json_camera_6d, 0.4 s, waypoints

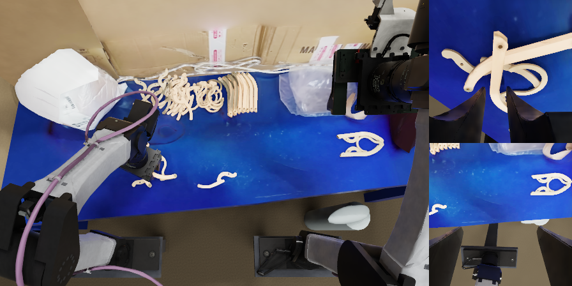R 256 -75 538, -2 -19 98, 100 -3 2, 87. L -169 79 798, -13 31 94, 42 -84 33, 24. Camera 811, 0 -28 -96
{"right": {"position": [0.256, -0.075, 0.538], "rotation": [-0.024, -0.981, -0.193, 0.999, -0.028, 0.018], "gripper": 0.087}, "left": {"position": [-0.169, 0.079, 0.798], "rotation": [-0.899, -0.439, 0.016, 0.418, -0.844, 0.335], "gripper": 0.024}}

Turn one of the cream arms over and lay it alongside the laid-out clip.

{"right": {"position": [0.256, -0.075, 0.538], "rotation": [-0.024, -0.981, -0.194, 0.999, -0.028, 0.018], "gripper": 0.087}, "left": {"position": [-0.169, 0.080, 0.799], "rotation": [-0.896, -0.443, 0.022, 0.424, -0.841, 0.336], "gripper": 0.024}}
